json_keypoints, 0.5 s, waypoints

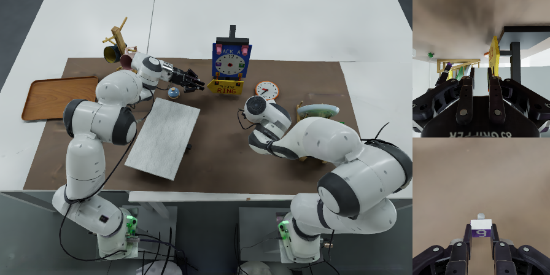R 455 -226 76, 35 -17 -92, -46 -89 -1, 24. L 630 37 113, -5 -88 -47, 100 -6 1, 24. Camera -168 -4 1145, 44 1 -90, 2 -100 0
{"right": {"points": [412.8, -205.9, 186.5, 465.3, -206.8, 76.3, 444.9, -246.1, 75.8]}, "left": {"points": [635.8, 143.2, 169.1, 651.4, 36.0, 112.9, 607.6, 38.8, 112.6]}}

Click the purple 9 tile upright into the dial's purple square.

{"right": {"points": [460.6, -79.9, 285.8, 548.5, -83.2, 203.6, 545.0, -102.8, 203.1]}, "left": {"points": [635.9, 143.4, 169.0, 651.5, 36.3, 112.8, 607.8, 39.1, 112.5]}}
